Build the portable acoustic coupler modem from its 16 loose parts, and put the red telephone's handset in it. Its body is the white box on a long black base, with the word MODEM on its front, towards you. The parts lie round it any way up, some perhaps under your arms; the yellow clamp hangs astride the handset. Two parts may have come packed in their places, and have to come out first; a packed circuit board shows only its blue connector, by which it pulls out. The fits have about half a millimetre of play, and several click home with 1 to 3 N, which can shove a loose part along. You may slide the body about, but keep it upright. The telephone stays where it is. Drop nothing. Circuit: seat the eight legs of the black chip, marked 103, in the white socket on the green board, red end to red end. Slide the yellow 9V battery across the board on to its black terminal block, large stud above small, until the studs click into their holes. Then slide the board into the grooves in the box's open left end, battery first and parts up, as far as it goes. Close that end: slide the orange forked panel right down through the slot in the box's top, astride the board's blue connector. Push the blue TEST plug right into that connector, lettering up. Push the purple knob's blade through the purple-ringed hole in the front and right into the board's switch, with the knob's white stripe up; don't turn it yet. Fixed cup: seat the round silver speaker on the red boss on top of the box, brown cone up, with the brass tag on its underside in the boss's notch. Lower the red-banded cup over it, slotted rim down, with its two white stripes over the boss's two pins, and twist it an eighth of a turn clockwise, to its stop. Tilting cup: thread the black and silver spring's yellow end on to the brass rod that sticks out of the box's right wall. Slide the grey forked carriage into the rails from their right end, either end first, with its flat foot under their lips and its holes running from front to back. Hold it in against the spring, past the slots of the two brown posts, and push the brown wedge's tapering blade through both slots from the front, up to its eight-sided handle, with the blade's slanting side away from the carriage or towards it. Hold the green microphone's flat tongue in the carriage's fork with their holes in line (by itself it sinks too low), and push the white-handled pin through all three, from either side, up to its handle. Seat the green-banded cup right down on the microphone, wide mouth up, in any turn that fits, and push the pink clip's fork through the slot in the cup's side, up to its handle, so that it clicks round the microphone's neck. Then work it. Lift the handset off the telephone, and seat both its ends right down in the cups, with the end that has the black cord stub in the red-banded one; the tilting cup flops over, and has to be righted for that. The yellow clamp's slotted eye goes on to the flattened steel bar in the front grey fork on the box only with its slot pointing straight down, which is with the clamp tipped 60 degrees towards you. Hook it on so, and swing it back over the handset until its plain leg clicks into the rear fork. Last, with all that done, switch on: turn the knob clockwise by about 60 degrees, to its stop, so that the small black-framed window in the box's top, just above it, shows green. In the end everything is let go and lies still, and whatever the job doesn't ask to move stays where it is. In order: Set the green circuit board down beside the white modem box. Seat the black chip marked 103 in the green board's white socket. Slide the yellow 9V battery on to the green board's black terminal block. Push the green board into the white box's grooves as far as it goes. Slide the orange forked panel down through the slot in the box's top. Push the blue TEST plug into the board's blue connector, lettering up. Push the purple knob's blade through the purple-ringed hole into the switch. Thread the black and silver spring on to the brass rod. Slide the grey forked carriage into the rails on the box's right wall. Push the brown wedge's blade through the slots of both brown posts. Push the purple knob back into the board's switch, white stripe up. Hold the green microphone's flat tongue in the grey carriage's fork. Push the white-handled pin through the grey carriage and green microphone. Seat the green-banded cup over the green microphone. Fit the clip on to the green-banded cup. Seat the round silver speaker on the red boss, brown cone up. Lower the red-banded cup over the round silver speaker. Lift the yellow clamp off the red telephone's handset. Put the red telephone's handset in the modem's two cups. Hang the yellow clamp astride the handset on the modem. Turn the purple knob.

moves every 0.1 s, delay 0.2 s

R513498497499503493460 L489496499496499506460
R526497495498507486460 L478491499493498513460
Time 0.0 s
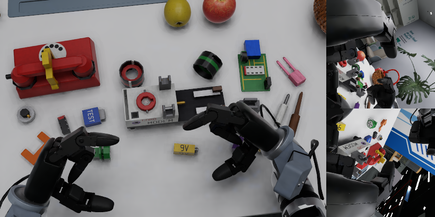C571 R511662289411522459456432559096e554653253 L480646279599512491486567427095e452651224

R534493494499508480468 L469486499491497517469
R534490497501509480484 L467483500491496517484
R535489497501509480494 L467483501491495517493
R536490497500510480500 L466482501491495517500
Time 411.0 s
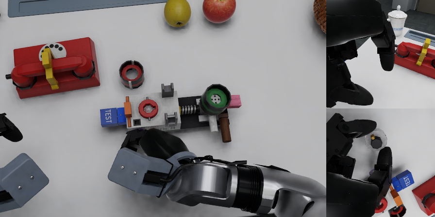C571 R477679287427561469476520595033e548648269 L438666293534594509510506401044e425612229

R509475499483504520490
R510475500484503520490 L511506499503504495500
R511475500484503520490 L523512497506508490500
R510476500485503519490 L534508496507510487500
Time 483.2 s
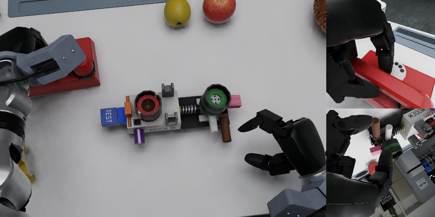C571 R530673298421557523477438575046e572644240 L444677339533594502520495402023e444628274

L501489500
L501485501
L510472494
L519461487501501499490
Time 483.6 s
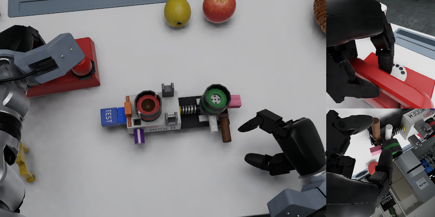C571 R530673298421557523477438575046e572644240 L444674338532595502520495402023e441625272

L530465479
L539477477501502498490
L540483477501502498490
L524488485
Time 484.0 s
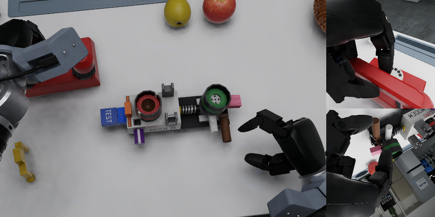C571 R530673298421557523477438575046e572644240 L451664333532595501519495402023e435621268

L524489486502500499490
L527490485
L535488482502501499490
L525491488
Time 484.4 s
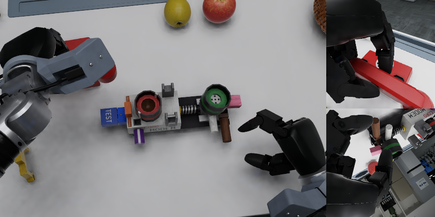C571 R530673298421557523477438575046e572644240 L463660326533594502518496402023e435620267

L525491489
L529488490503500500490
L539487486503501499490
L525489492504500500490
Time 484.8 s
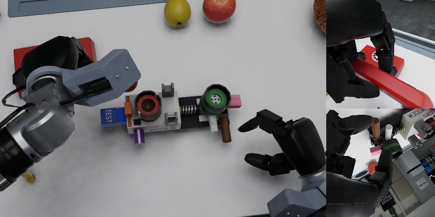C571 R530673298421557523477438575046e572644240 L472659322533594500516495401023e437622269

L524489494503499500490
L527490495503499500490
L539489491
L524493493
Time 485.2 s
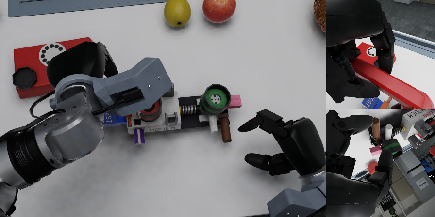C571 R530673298421557523477438575046e572644240 L484655319532595505515500401023e443624274

L527498492498500499490
L531498495500501500490
L541496495
L527498497
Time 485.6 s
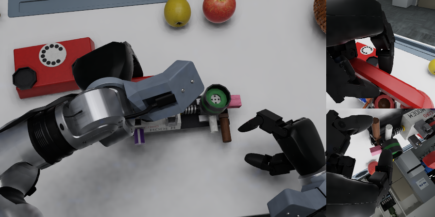C571 R530673298421557523477438575046e572644240 L493653318532595505513501401023e449622279

L521506500499499499490
L520512501500500499490
L521512504
L517509505e513493505
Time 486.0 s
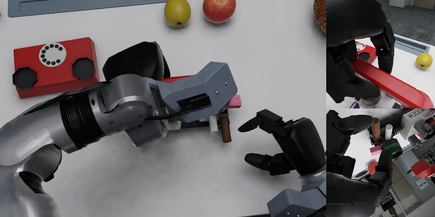C571 R530673298421557523477438575046e572644240 L503654317532595504512500401023e457620283

L514508504e510490505
L511506502
L508509500
L505507500
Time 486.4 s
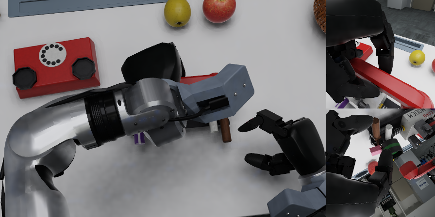C571 R530673298421557523477438575046e572644240 L507657319531595506513502401023e461619285

L504506501
L503508500
L503508500
L503506500e501499500
